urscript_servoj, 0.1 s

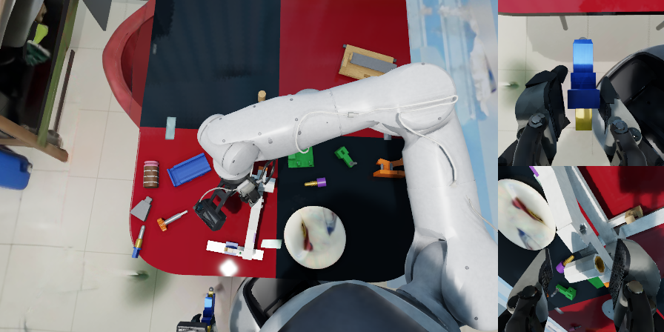R joints 22 -60 -22 -95 19 -35 77, 341 -89 205, -29 9 -95, 95 10 -28, 52. L joints 28 -4 45 -137 46 31 6, 164 194 71, 53 -46 -71, -66 -75 0, 26. Camera 253 -33 994, 17 -14 -97, -64 -77 0
servoj([0.3772, -1.0549, -0.3842, -1.6592, 0.3232, -0.6053, 1.3448]) # right
rq_move(145) # right
servoj([0.4898, -0.0779, 0.7780, -2.3825, 0.8112, 0.5475, 0.1082]) # left
rq_move(200) # left

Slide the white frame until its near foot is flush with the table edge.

servoj([0.4065, -1.0941, -0.3964, -1.7562, 0.2213, -0.5904, 1.3387]) # right
rq_move(144) # right
rq_move(255) # left
